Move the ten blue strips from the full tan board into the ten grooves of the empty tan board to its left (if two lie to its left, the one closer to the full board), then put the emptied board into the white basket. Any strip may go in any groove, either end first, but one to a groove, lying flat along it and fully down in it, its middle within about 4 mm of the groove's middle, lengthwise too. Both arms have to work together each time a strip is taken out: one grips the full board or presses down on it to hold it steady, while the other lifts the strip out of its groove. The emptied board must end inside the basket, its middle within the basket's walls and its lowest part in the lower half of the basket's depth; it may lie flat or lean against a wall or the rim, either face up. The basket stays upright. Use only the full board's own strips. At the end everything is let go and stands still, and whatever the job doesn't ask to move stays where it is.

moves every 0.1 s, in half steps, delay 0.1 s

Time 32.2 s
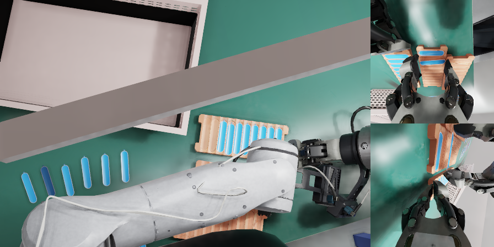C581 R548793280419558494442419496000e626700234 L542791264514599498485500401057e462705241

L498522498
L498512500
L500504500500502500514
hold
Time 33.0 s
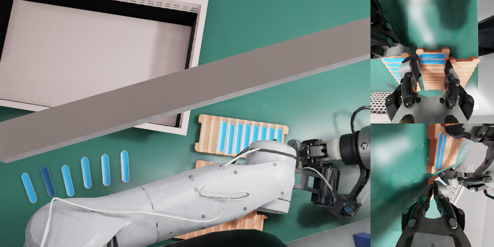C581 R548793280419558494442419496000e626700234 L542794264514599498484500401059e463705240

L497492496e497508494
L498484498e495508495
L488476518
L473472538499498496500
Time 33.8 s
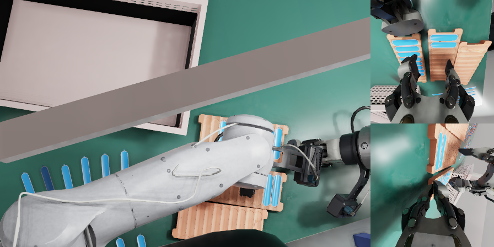C581 R548793280419558494442419496000e626700234 L533788274516599496485499401063e455704242

L473496540502498498500
L470504543
L462506548502498498500
L471502538
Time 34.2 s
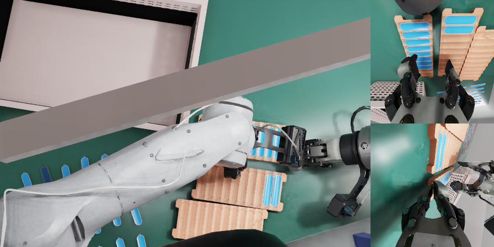C581 R548793280419558494442419496000e626700234 L527789281518598496485499401063e452702244

L478502531
L487500520
L490500516500498500500
L490500516
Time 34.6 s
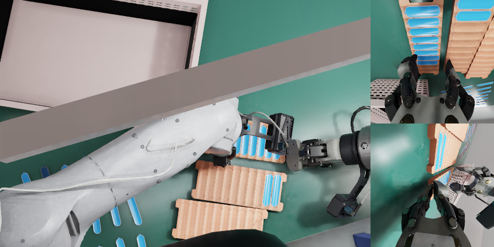C581 R548793280419558494442419496000e626700234 L522790286518598496486499401063e451701245

L491502519502498498500
L492502517
L490502516
L490500516500498498500
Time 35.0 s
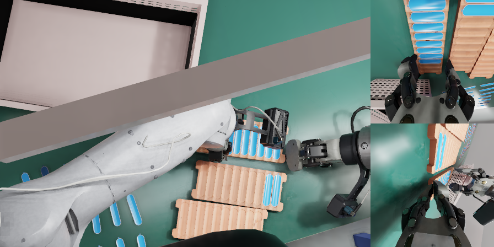C581 R548793280419558494442419496000e626700234 L521791289520598496486499401063e450700245

L492500513
L495498511e497486508
L499498506e499488508
L497496506
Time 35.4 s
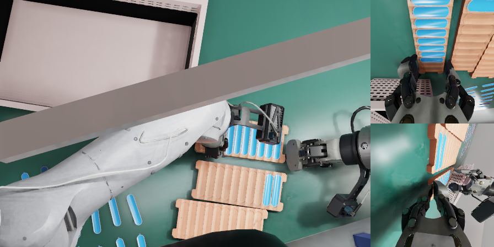C581 R548793280419558494442419496000e626700234 L520791290521598496487499401063e450700245

L501496504
L503496504
L502498502
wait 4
L502508500
L504516499
R500502500 L501516496
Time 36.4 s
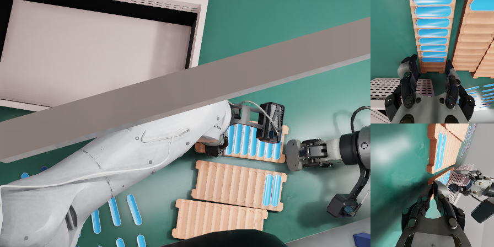C581 R548793280419558494442419496000e626700234 L520791290521598497487500401063e451699246

R500504500 L499512496
L498510498
L497510496
L499508496500500500488
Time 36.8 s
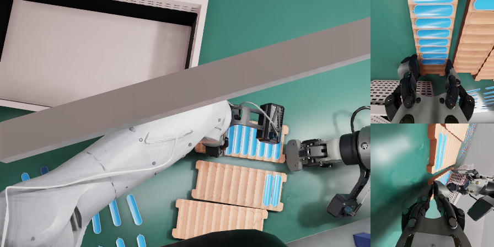C581 R548793280419558494442418496000e626700234 L520793290521598497487500401063e452700245

L499504496500500500488
L499504496498500500492e501494504
L499504494498500500495e503494504
L497504496500500502495
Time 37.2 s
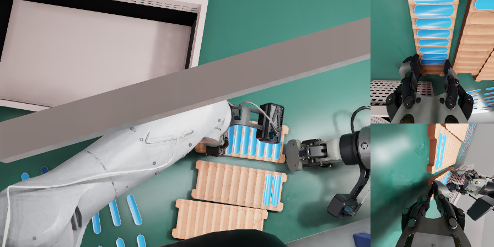C581 R548793280419558494442418496000e626700234 L520794291521598497487500401056e452699246

L499504496498500500495
L497492494498500500505
L495478497
L510472484
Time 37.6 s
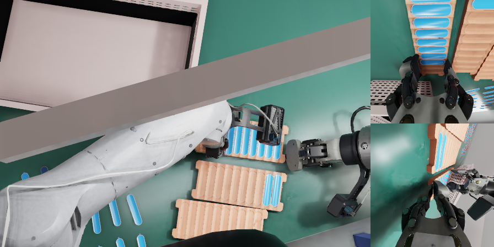C581 R548793280419558494442418496000e626700234 L520793290520598497487499401056e452699246

L522474471
L537482448
L540488442
L540490440
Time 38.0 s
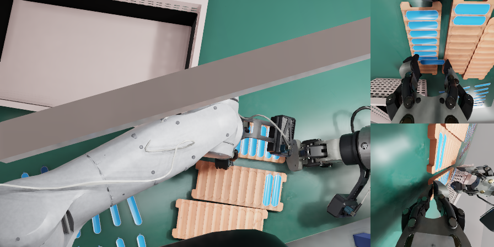C581 R548793280419558494442418496000e626700234 L526788281520598498488500401056e449699246

R500502500 L537498444498504498500
L533506451
R500500500 L527510460
L522508467
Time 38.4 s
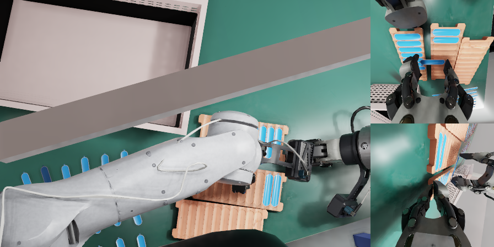C581 R548793280419558494442418496000e626700234 L532788273520598497486500401056e450701244

L516506473
L512504482
L508506487
L508506487
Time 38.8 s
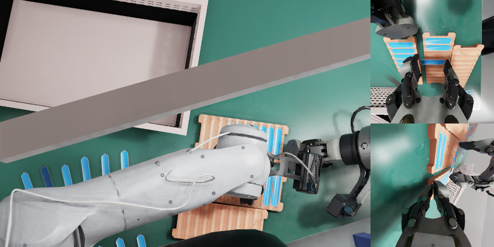C581 R548793280419558494442419496000e626700234 L535789268521598497486499401056e452703243

L508506485e505514489
L506506487e505514489
L510506486
L509506489
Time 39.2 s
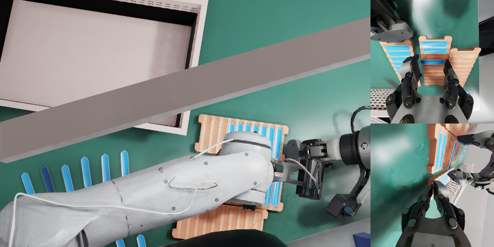C581 R548793280419558494442419496000e626700234 L537790266520598496486499401056e453705241

L507504491
L501504494
hold
hold
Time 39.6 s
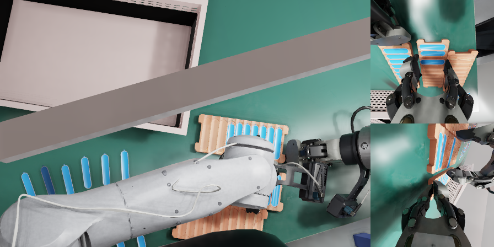C581 R548793280419558494442419496000e626700234 L538790265521598496486499401056e454705241

hold
L499510496
L501518496500502500500
L499516496
L500510498
L500506500500500500514
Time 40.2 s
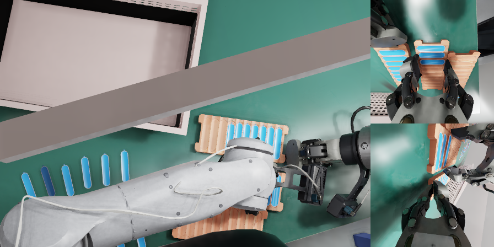C581 R548793280419558494442419496000e626700234 L538793264521598496485499401056e454706241

hold
L502502500500500500496
L502500500500500500489
hold
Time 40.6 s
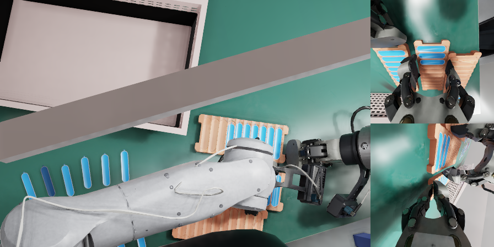C581 R548793280419558494442419496000e626700234 L538794264520598497485500401061e455706240

L500500498500500500505
L500492498500500500506
L500482500
L489476522
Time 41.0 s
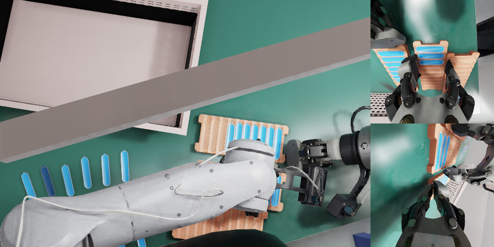C581 R548793280419558494442419496000e626700234 L538793264520598496485499401062e454706241

L479476539e484496504
L468480559e485494506
L466486563500496498500
L466488561
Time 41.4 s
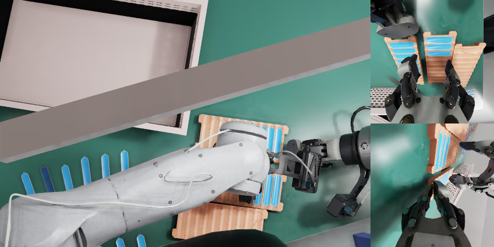C581 R548793280419558494442419496000e626700234 L534789271521598496484499401063e452705242

L469496555
L474504548
L476506544
L483504535
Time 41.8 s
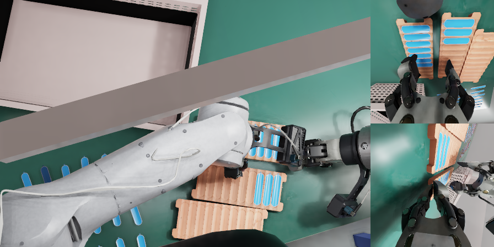C581 R548793280419558494442419496000e626700234 L528789281521598496485499401063e451702244

L486502530
L493500519
L494500517502498500500
L496502515
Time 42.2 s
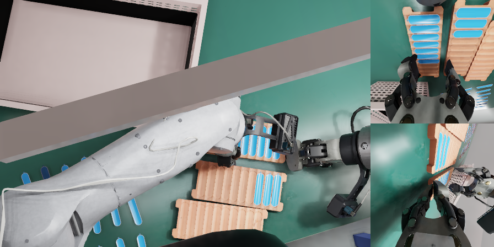C581 R548793280419558494442419496000e626700234 L526789286521598496486499401063e452701245

L492504515
L492504515
L492504515500498498500
L494504515
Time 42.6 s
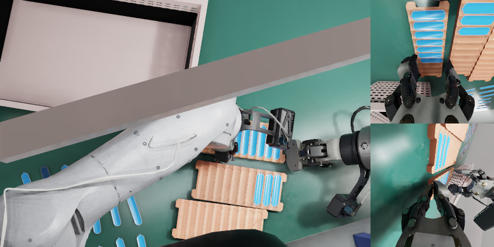C581 R548793280419558494442419496000e626700234 L524791288522597496487499401063e453700245

L495502511e503486510
L499498506e501488508
L497498505
hold
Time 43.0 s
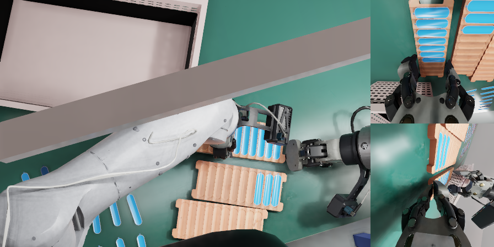C581 R548793280419558494442419496000e626700234 L524791289522597496487499401063e453699246

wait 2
L500506498
L501514494
R500502500 L501516494
R500504500 L501512496
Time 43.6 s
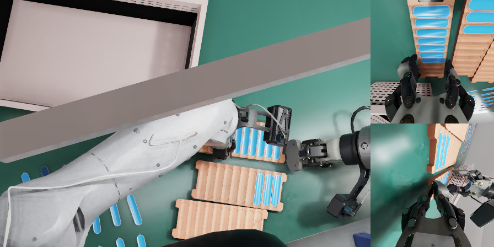C581 R548793280419558494442419496000e626700234 L524793289522597497487500401063e453700245

L500508498
L500510498
L500506498500500502488
L502504498500500502488
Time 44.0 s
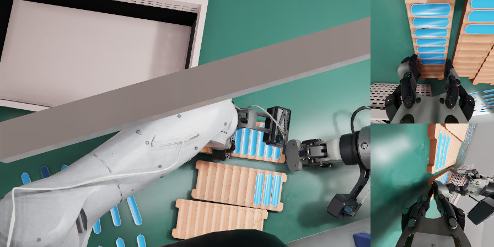C581 R548793280419558494442418496000e626700234 L524794289522597497487500401061e454700245

L501504496498502500492
L501504494498502500495
L501504494500500500495
L501504494500500500495
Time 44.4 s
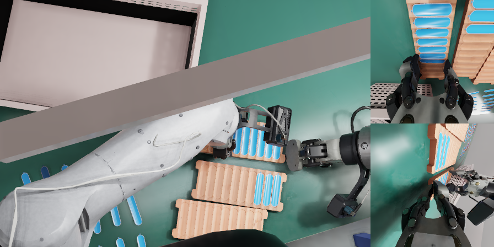C581 R548793280419558494442418496000e626700234 L524794290522598497487500401056e454700245

L499492494498500498505
L497480494
L504474485
L513474474e477490507
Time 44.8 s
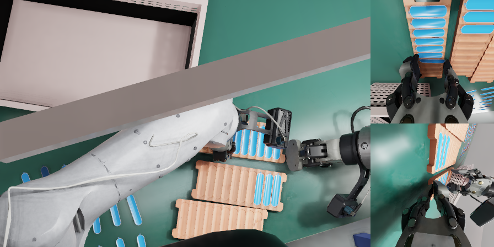C581 R548793280419558494442418496000e626700234 L524791287522598496487499401056e452700245

L523480450e480498501
L522486442
L521492449
R500502500 L518500455500504500500
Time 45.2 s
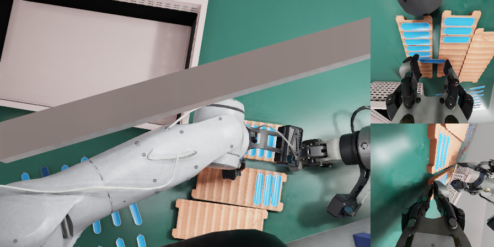C581 R548793280419558494442418496000e626700234 L529788277522597497487499401056e448700245

L513504462
R500500500 L513506464
L510506472
L507506479
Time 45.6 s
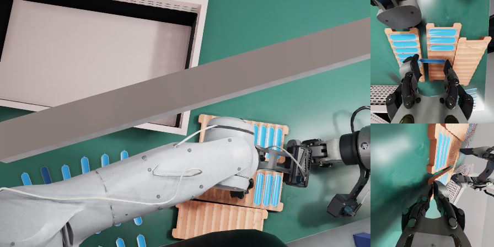C581 R548793280419558494442419496000e626700234 L531789270522597496486500401056e448702244

L504502487
L505502489
L505504489e503512490
L506506487e503514490
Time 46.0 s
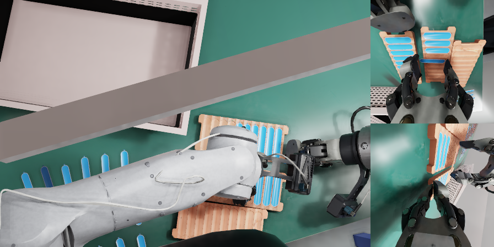C581 R548793280419558494442419496000e626700234 L532790268521598497486500401056e448703243

L508504487
L507504489
L505504491
L503502494
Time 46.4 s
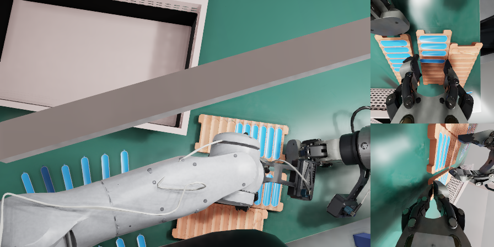C581 R548793280419558494442419496000e626700234 L533791266522598496486499401056e449705242

hold
hold
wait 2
L498506500
L494516499500498500500
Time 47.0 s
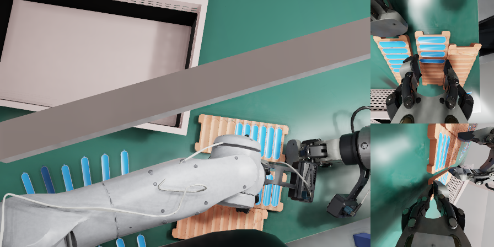C581 R548793280419558494442419496000e626700234 L534791265522598497486500401056e449705241

L494516499
L494510499
L496506503500498500514
L498504502
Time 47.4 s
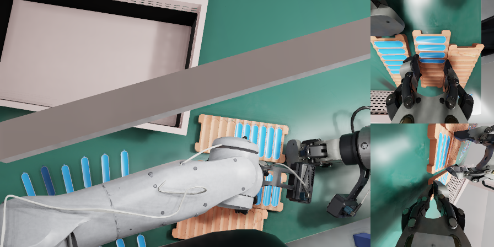C581 R548793280419558494442419496000e626700234 L533793265522597497486500401059e449706241

L498502500500500500496
L498502500500500500489
hold
L498500500500500500505
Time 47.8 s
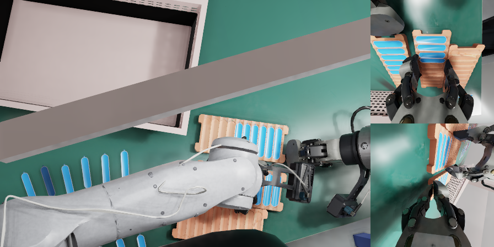C581 R548793280419558494442419496000e626700234 L533793265522597497487500401057e449706241

L498492500500500500506
L498482500
L497476521
L493476537
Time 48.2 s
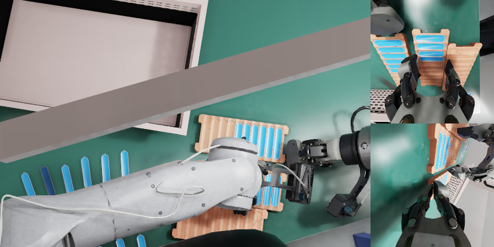C581 R548793280419558494442419496000e626700234 L533792265522597496486499401062e448705241

L488480558
L489482566
L492486556
L492496546e516496502
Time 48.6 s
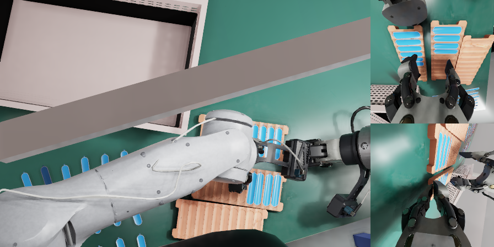C581 R548793280419558494442419496000e626700234 L530788277522598497487500401062e450702244

L493504539e518500499
L495506537
L496502531
L496500527
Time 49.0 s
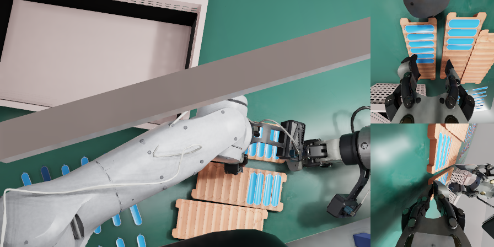C581 R548793280419558494442419496000e626700234 L528789284522597496486499401062e452701244

L498500516
L500500512
L500502514
L498504516
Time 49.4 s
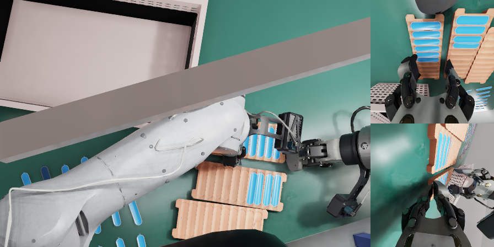C581 R548793280419558494442419496000e626700234 L528790286522597496487499401062e454701245

L498504516
L498502514
L499500510
L501500506e507488507
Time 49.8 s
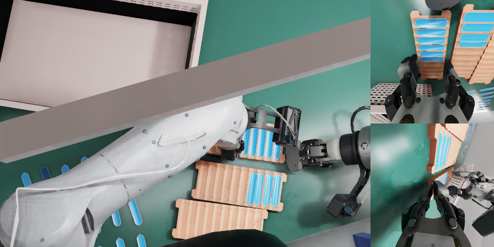C581 R548793280419558494442419496000e626700234 L527791289522597497487499401062e456700245

Le505490507
L499498504
hold
hold
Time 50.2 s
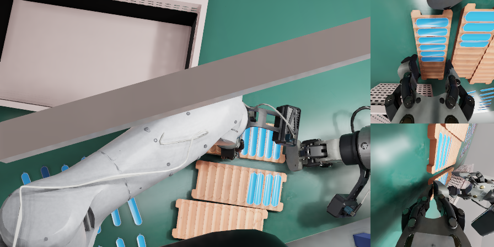C581 R548793280419558494442419496000e626700234 L527791289522597497487500401062e457699246

L502506500
L504516497
R500502500 L501516496
R500504500 L501512496
L500508498
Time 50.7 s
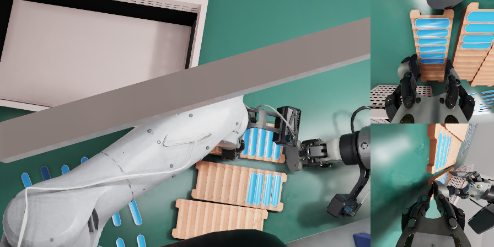C581 R548793280419558494442418496000e626700234 L528793289522597497487500401062e458699245

L500510498
L500506498498500500488
L500504498498500500488
L501504496500500500492
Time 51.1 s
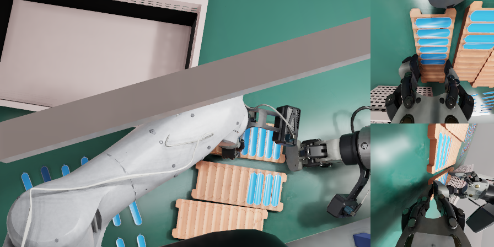C581 R548793280419558494442418496000e626700234 L528794290522597497487500401057e459699245

L499504496500500500495
L499504494498500500495
L499504494498500500495
L497490496500500500505
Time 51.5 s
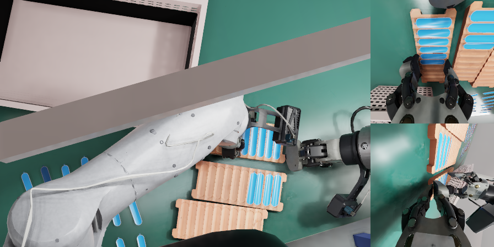C581 R548793280419558494442418496000e626700234 L528794290522598497487500401056e458699245

L495478497
L500474486
L502476471
L507482447
